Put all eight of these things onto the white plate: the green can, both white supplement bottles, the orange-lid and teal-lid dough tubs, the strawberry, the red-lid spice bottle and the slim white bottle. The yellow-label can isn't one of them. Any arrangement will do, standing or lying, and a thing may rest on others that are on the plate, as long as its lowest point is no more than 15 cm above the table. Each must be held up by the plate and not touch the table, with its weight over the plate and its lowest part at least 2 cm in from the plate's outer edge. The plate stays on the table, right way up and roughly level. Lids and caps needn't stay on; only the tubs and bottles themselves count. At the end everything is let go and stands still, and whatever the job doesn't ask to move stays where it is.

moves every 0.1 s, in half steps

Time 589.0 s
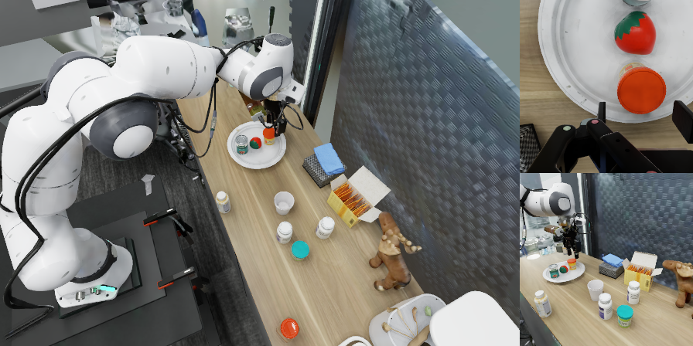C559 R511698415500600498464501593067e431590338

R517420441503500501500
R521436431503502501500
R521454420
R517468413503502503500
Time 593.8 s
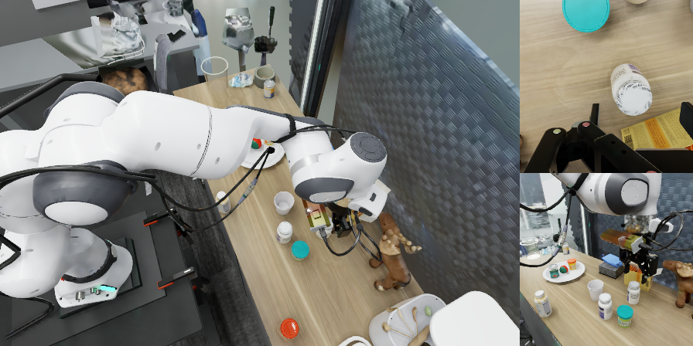C559 R549692327500600500480500598078e438584310

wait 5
R503518501
R507534501499500498500
R507548501
R504558500
R500560500
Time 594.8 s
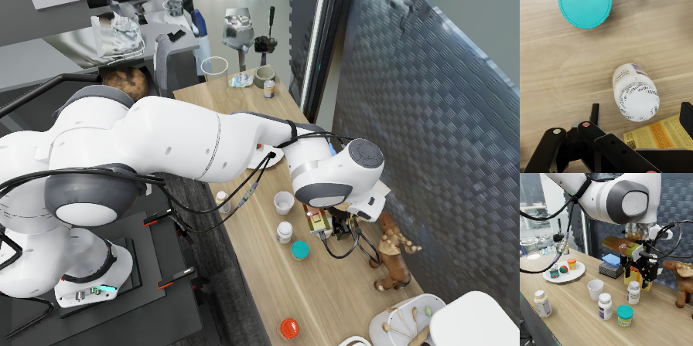C559 R550699327501600500480500598078e440586310

R496558500
R491548500501500502490
R488538499501500502490
R488522499501500502492
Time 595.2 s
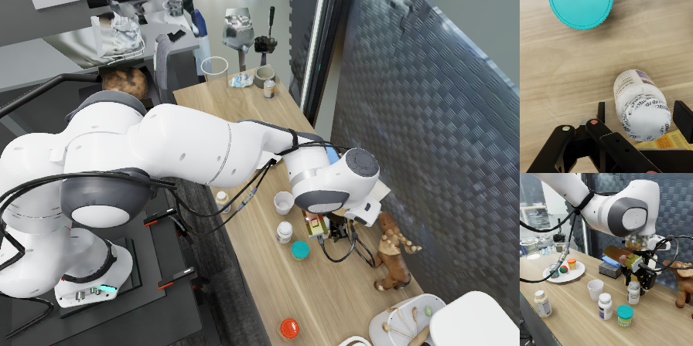C559 R550706327500600500480500598068e443589311

R491512500
R491504500
R493502499
R493502499500500500460
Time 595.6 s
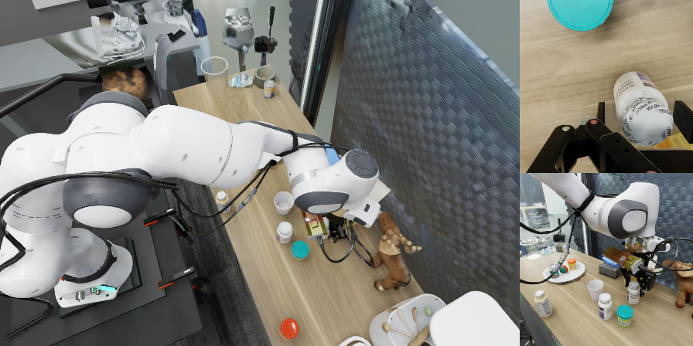C559 R549707327499600500480500598067e443589311

R493502499500500500460
R493502499500500500460
R493502499500500500460
R493498499500500500460
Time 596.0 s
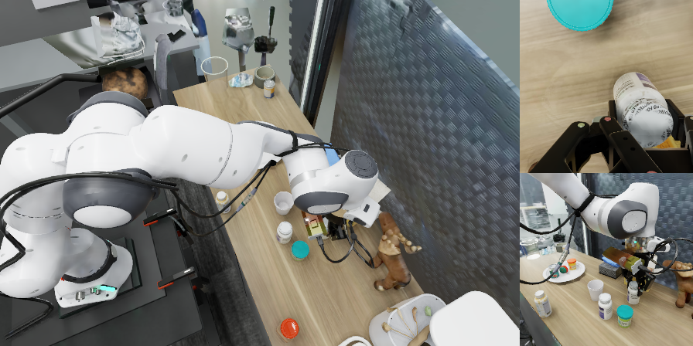C559 R549707327500600500480500598049e443589311

R491498500500500500460
R487474500501500502460
R482450499
R477428508
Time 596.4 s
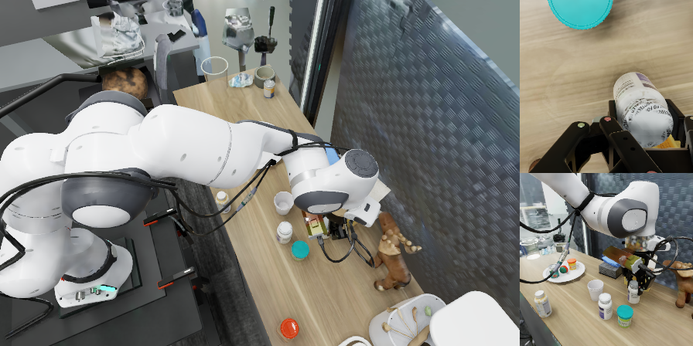C559 R550705327500600500480500598049e442588311

R472410515
R457404535
R448404555499502507490
R440418570498506505490
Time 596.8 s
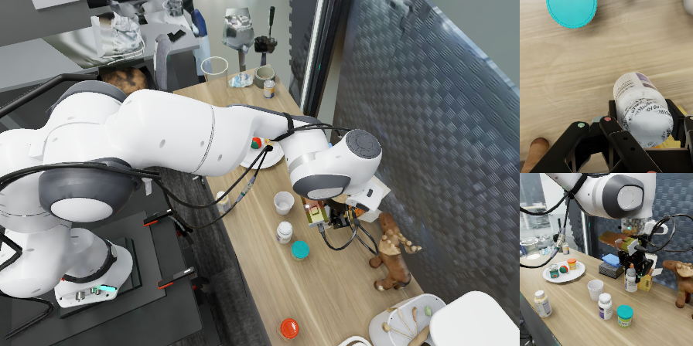C559 R548693332501600501479499598049e437584312

R437432578498508505490
R438446570498510505490
R439458568496510506490
R438464566495512504490
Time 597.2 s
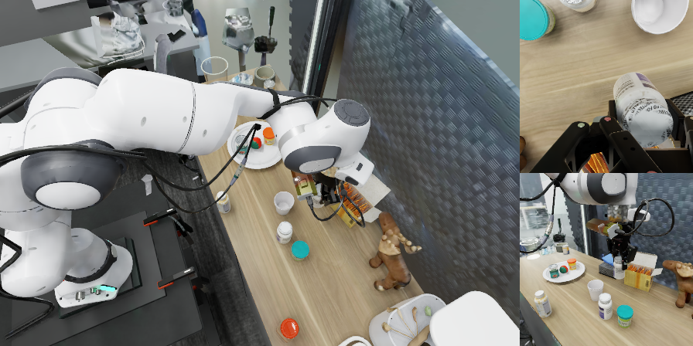C559 R542686345501600502482498598049e432580314

R439468568495512504490
R435472569495512504490
R435474569495514503490
R435476569493514503490
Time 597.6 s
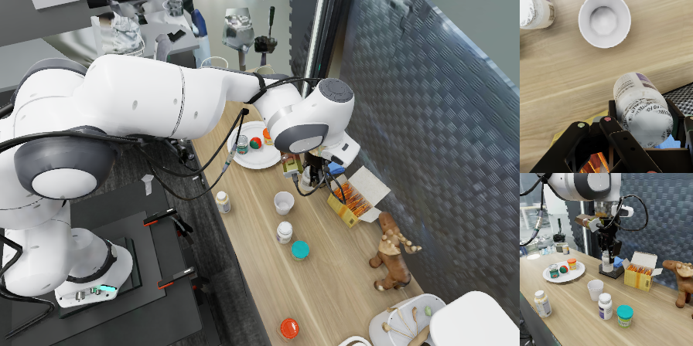C559 R536684359501600503487497599049e429578317

R435476569493514503490
R437478569493514503490
R438478566492514502490
R439480563492514502490
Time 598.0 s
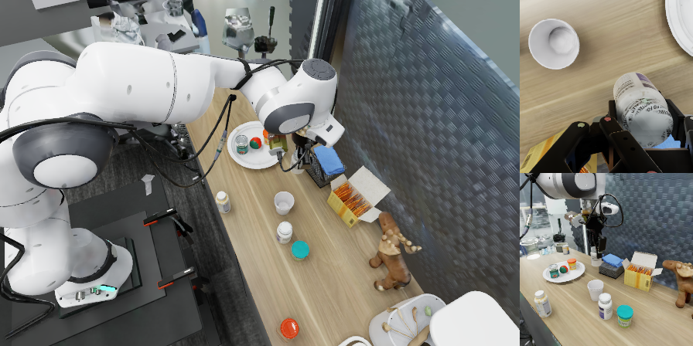C559 R528683373500600504493496600049e426577320

R439480563490514502490
R442480564490514502490
R442478564490514502490
R444478565492514502490
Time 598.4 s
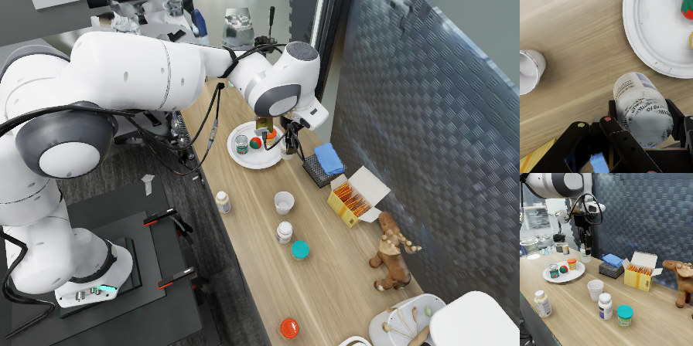C559 R521682386500600503499497600049e424577324

R448476564492514502490
R450476565492514502490
R453476566491512500490
R455476569491512500490
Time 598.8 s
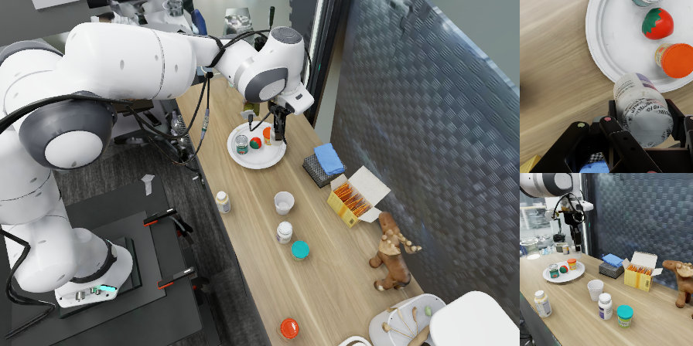C559 R513681398500600504505496600049e422577327

R456478571489512501490
R459480574490512502490
R464484576492512502490
R481488550491510500490
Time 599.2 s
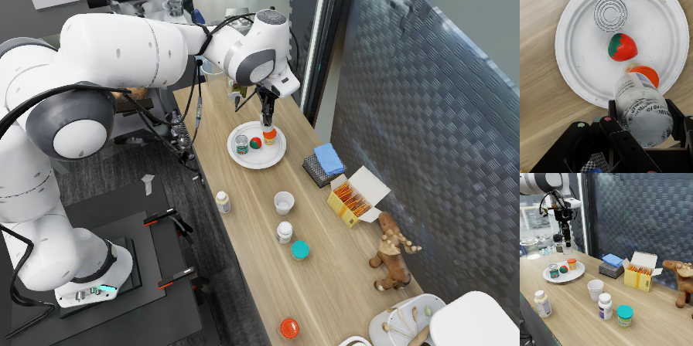C559 R505678411500600504509496600049e420578330

R481498550491508500490
R479502554491508500490
R474506563491508500490
R474516563491508500490
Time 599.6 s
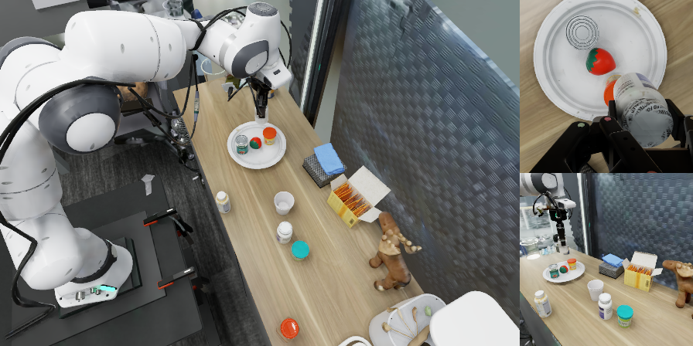C559 R500680420500600504512496599049e421580334

R478526557491506500490
R488540541493506499490
R497550528493504499490
R506562513494504496490
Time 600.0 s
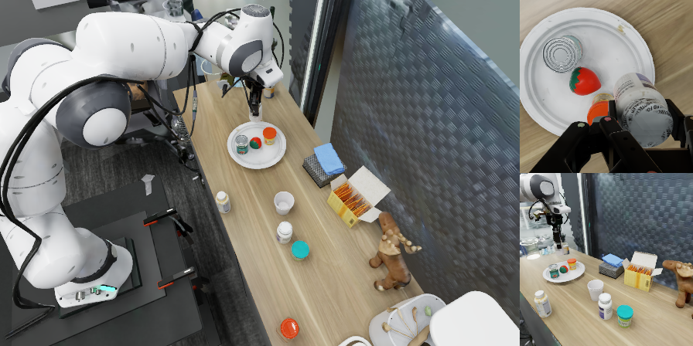C559 R496686426499600503513498599049e422583338

R511564504496504495490
R511560499496502495490
R508552494496502495490
R507534492496502495490
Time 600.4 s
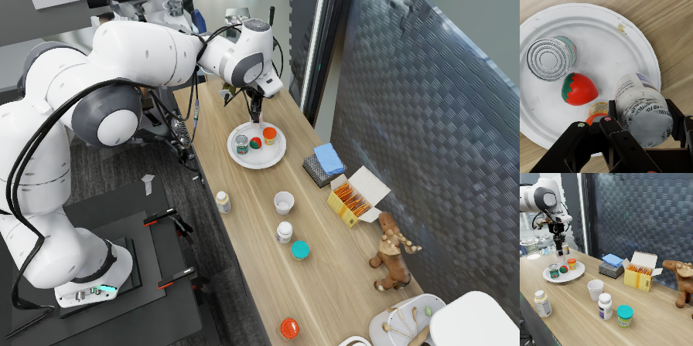C559 R496696427499600502513498599049e424586341

R507526490496502495490
R506520489496504495490
R505518487496504495490
R505518487496502495490
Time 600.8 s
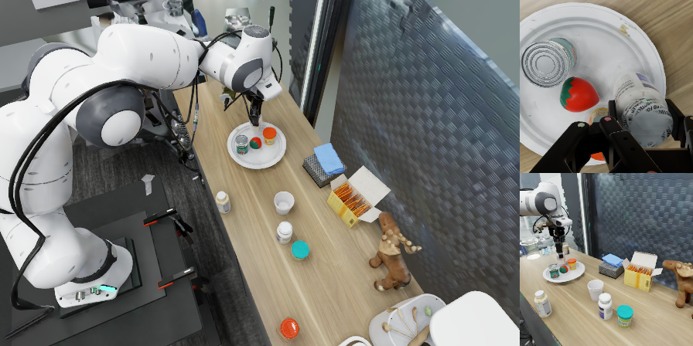C559 R496699427499600502513498599049e425587341

R505518487496502495490
R507518486495502498490
R507518486495502498490
R508512488497502497490
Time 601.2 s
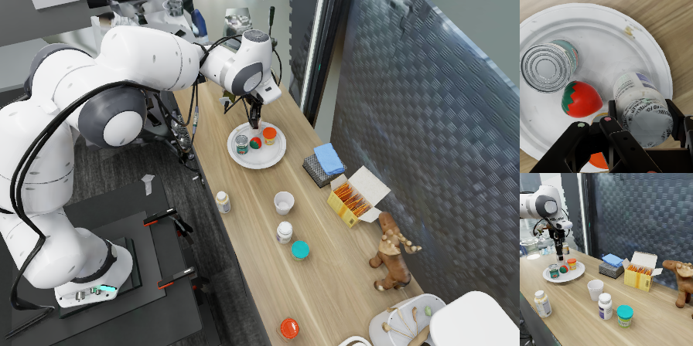C559 R495702426498600502513499599049e426588342

R508506490496502495490
R507502490496502495490
R507498492496502495490
R507498492
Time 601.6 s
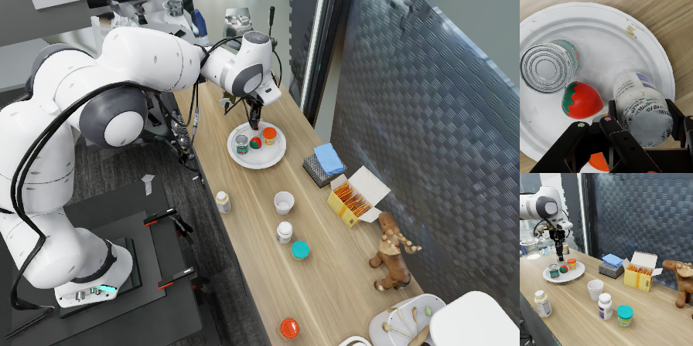C559 R495703425498600501513499599049e426588342

R507498492
R506498493
R503498497
hold
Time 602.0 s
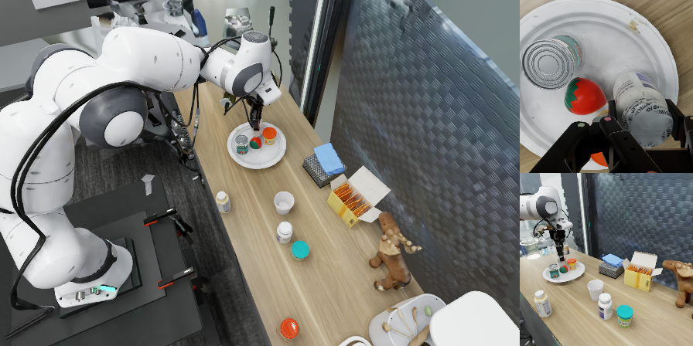C559 R496703425500600500514500599049e426588342

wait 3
R503504501
R507512506
R509518505
R509524505
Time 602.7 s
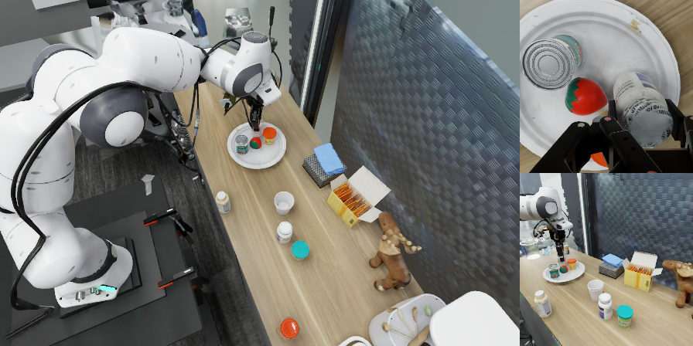C559 R496704424500600499514501599049e426588342

R509522505501500502514
R509516505500500500512
R508510507502500499512
R508504507502500499506
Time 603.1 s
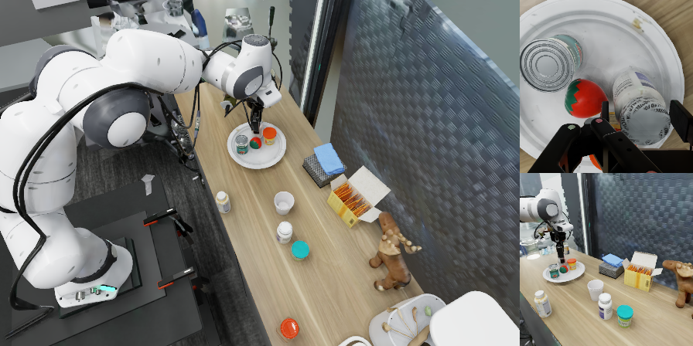C559 R497705424500600499514501599061e427589342

R504480505501500502500
R500458500499500503500
R500424496
R498394490
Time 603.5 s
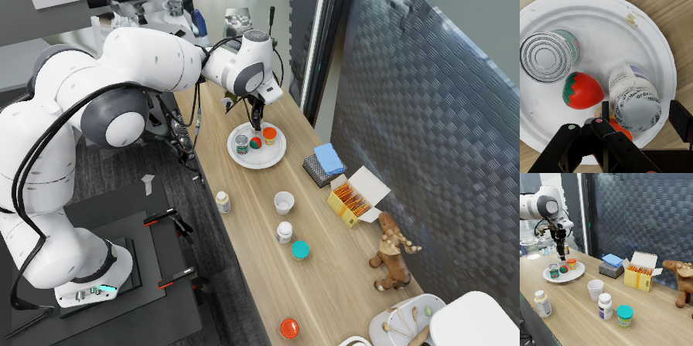C559 R498701425501600500515500599061e426588341

R496394478
R496404467498502505500
R498428444500506504500
R502446427500508504500
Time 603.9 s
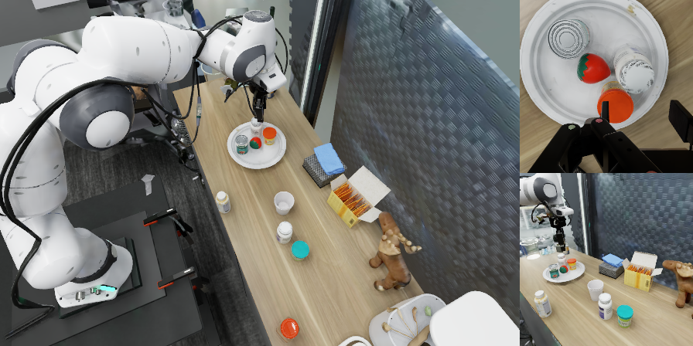C559 R501687421503600500517499599061e423583337

R499468406501512506500
R495482394499516507500
R492490391500518509500
R493494393502520508500
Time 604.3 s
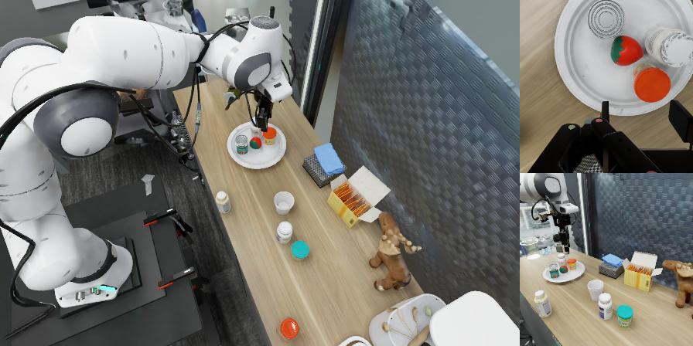C559 R504684407502600498525501597061e421578331

R493498398503522505500
R494498401504522505500
R495500403505524502517
R496500405507526501517
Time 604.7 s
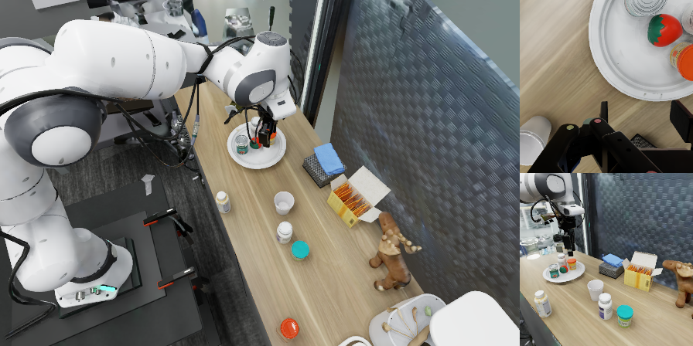C559 R507685391501600497536502593068e418575325

R496500405507528501515
R496500405505528502506
R497500407505528502500
R498500409505528502500
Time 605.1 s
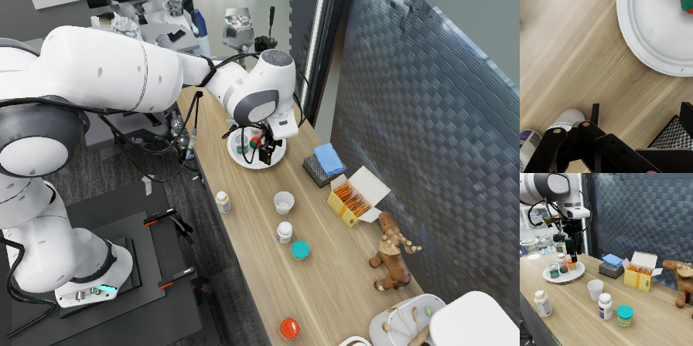C559 R510686376501600497548502588078e416572320

R498500409507528501500
R500500410507526501500
R500500410507526501500
R495498441507520501500
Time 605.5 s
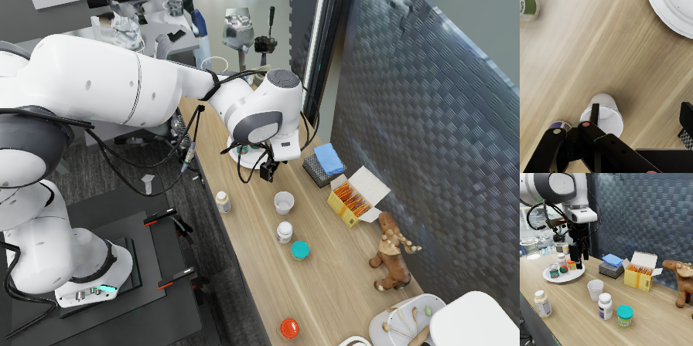C559 R512687361501600497559502581078e415570316

R495498441507518501500
R498498437507520501500
R502500424507522501500
R505500414507522501500
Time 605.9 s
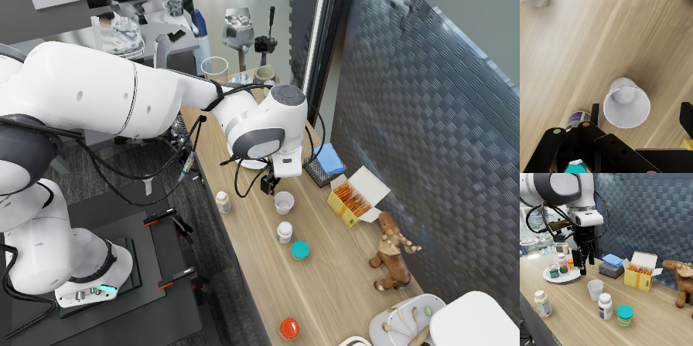C559 R514688350500600497566502575078e414569313

R506502412507520501500
R506502412506518499500
R505502421506514499500
R503504430506508499500
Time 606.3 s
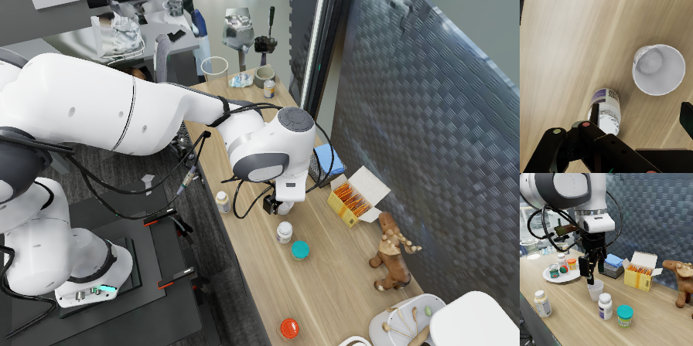C559 R516689336500600497574502568078e414569310

R502502442507504501500
R500502456507500501500
R500500467507500501500
R498502477506498499500
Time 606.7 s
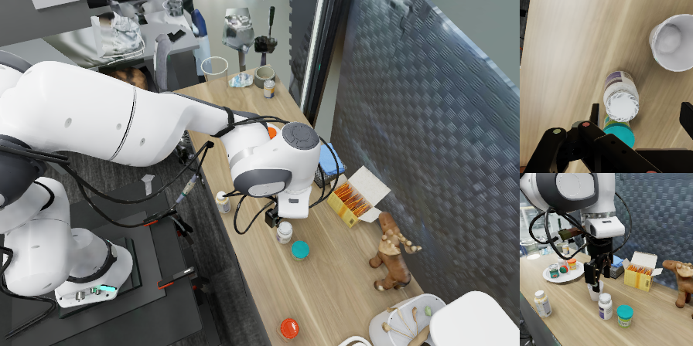C559 R518690327500600497575502566078e414569308

R496504482506498499500
R496506486506498499500
R496508486507498501500
R496508486507498501500
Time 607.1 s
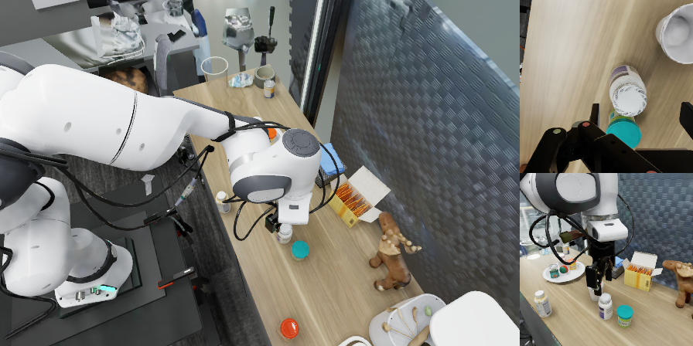C559 R518691324500600497575502566078e414569308

R499508487507498501500
R499508489506498499500
R500506496506498499500
R500504500506496499500
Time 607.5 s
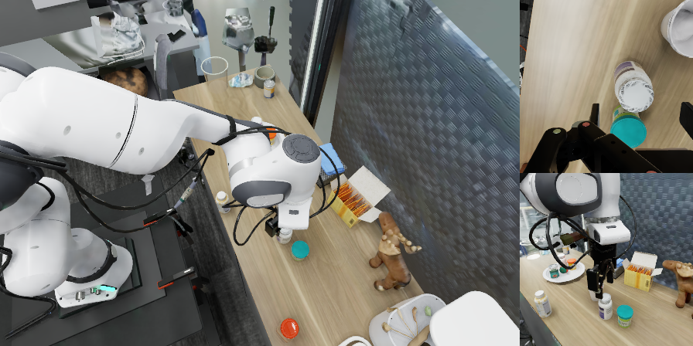C559 R518691322500600497575502566078e414569307

R499502503507496501500
R500502504507498501500
R500502504507498501500
R500502504506498499500
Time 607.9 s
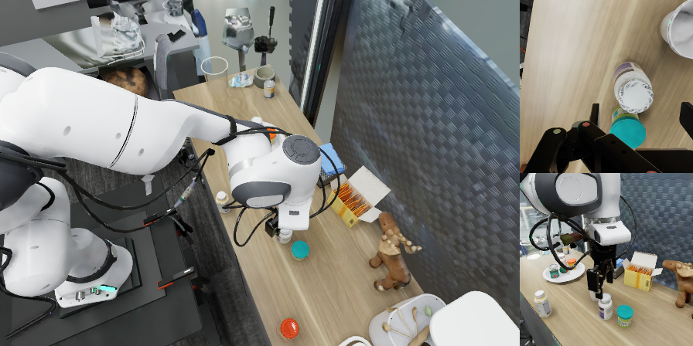C559 R518691323500600498575501566078e414569307

hold
hold
hold
hold
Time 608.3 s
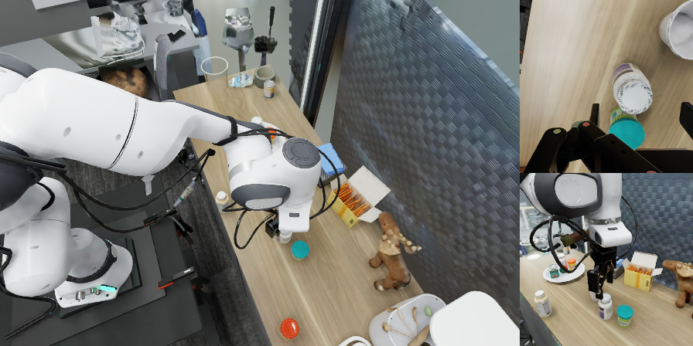C559 R518692323500600500575500567078e414569307

hold
hold
R503518501
R506538504
R506552504
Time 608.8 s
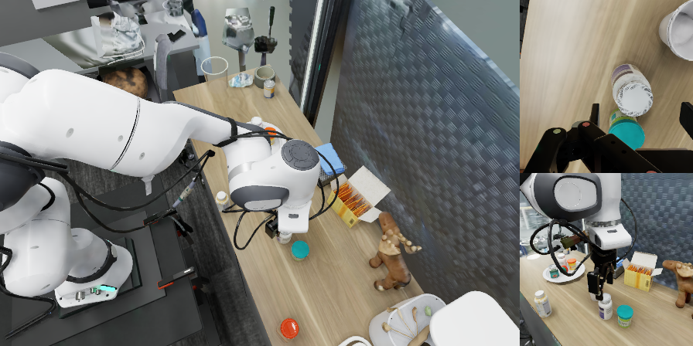C559 R518694323501600500575499567078e415569307

R505560502
R503562503
R503560503
R501550502500500500490
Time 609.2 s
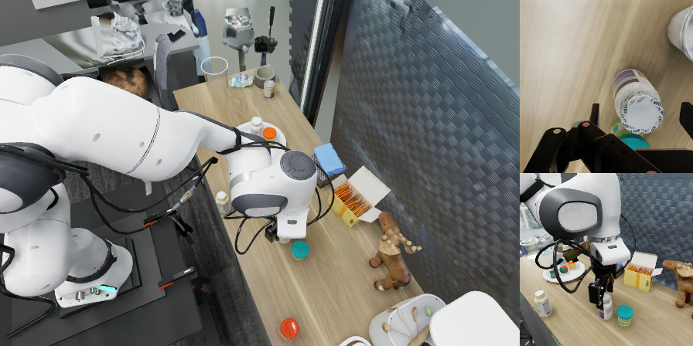C559 R518702322501600500575500566077e419571309

R499542503501500502490
R499526503501500502491
R502514504
R504506505
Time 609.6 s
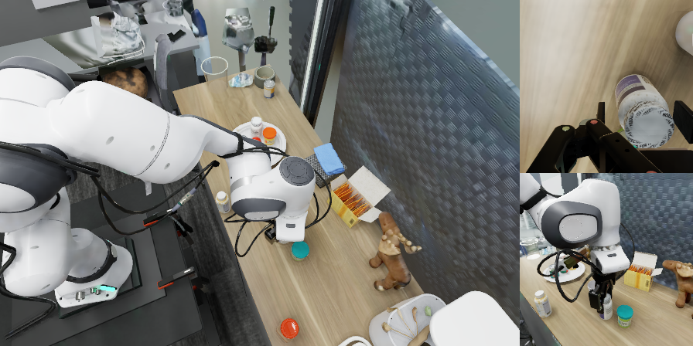C559 R517706322500600500575500566068e421572310

R504502505
R503504503500498500460
R503504503500498500460
R503504503500500500460
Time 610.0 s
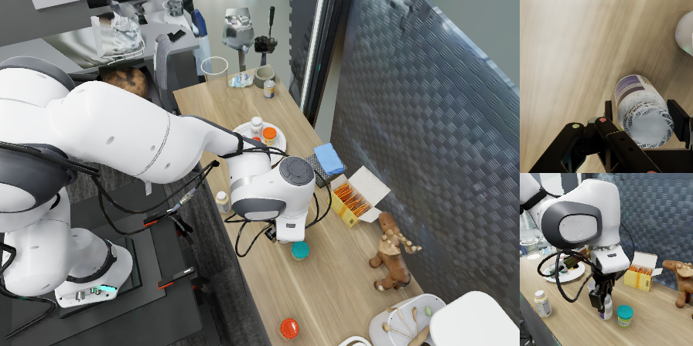C559 R517706323500600500574500567052e421572310

R503504503500500500460
R503502501500500500460
R503502501500500500460
R498480501499500503460
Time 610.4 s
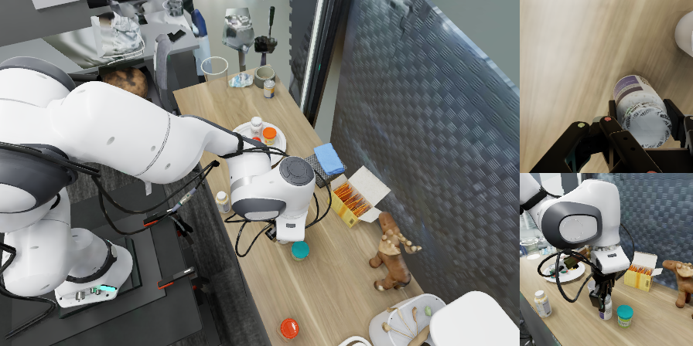C559 R517706323500600501574500567049e421572310

R494456501
R490414507
R483376512498500505490
R474360525498496505490
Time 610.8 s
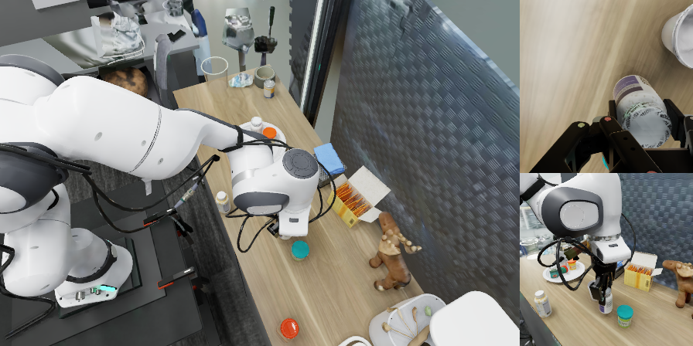C559 R518698325500600502574499568049e418571309

R468358537495492504490
R459378550495488503490
R457400559495486503490
R453422566495484503490
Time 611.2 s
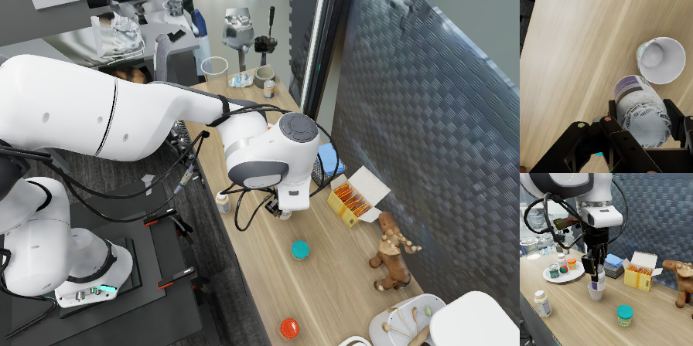C559 R515682335500600503568498573049e410567307

R454438567492482502490
R459450554492484502490
R460460556492484502490
R459464559492482502490
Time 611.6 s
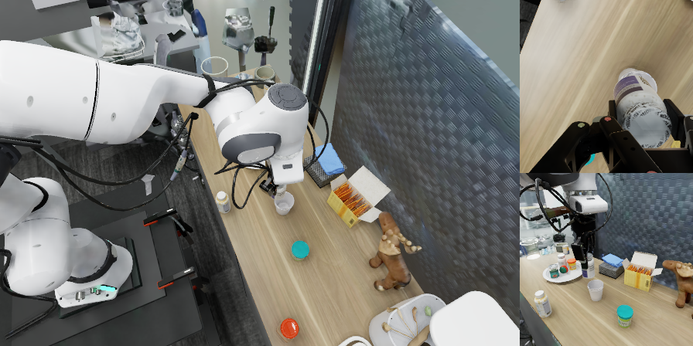C559 R511677347500600503560497580049e406566308

R457466564492478502490
R455470569492476502490
R453474570492474502490
R455476569492474502490
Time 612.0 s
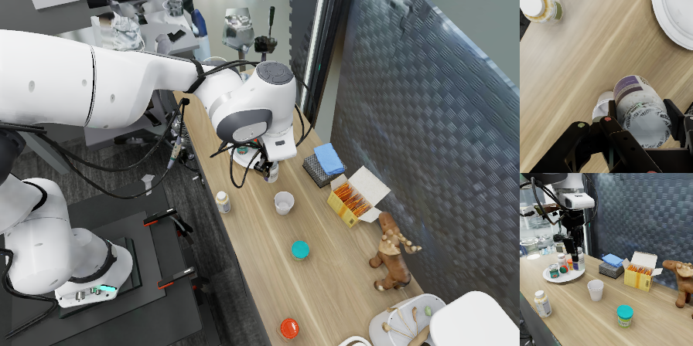C559 R506675361500600504550497586049e405566310

R467478539492480502490
R470480540492480502490
R470484545492480502490
R466486560492476502490
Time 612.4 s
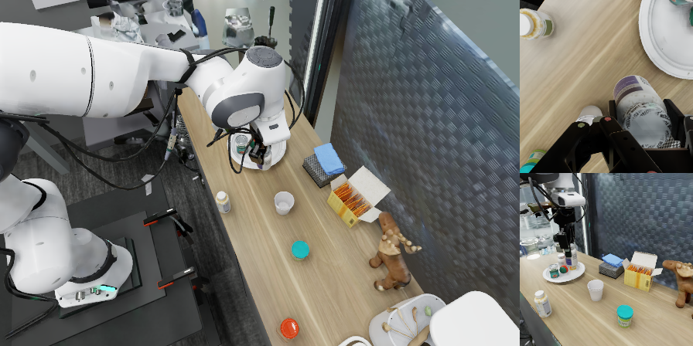C559 R501674371501600504541496591049e404566312

R465492571492476502490
R466498575492476502490
R472502572491478500490
R479518569493480499490
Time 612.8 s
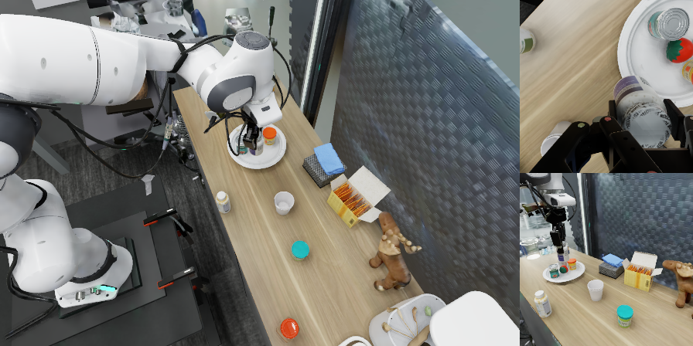C559 R495675385500600504530496595049e405567315

R484530567492482497490
R495528546494486496490
R501544537494492496490
R507558530494496496490
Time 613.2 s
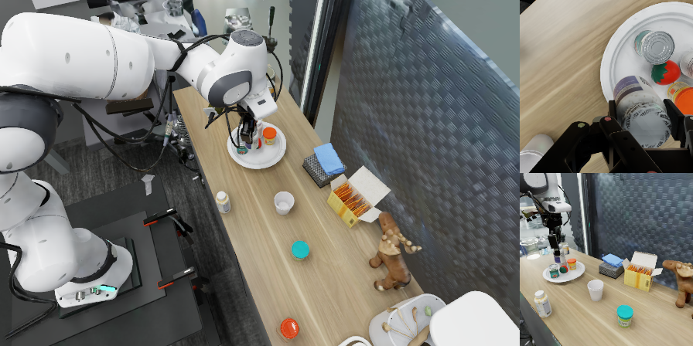C559 R492682393499600503523497597049e409569319

R508554523494498496490
R510560517496500495490
R510558513496500495490
R510554507496502495490
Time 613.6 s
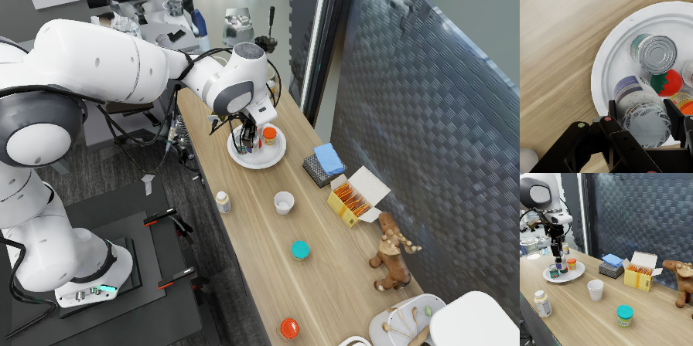C559 R492692397499600504522497598049e414572323

R508546503495502494490
R507532501495502494490
R504524498494502496490
R503518497494502496490
